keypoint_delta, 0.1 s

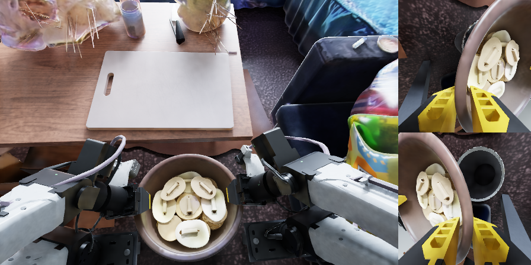R 114 559 100, -44 90 -4, 89 44 6, 17. L -127 564 78, 44 90 2, 89 -44 12, 17. Camera 983, 3 89 45, 100 -4 0

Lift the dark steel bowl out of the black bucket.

R499434515519510519489494519 L500431518481508519511493526
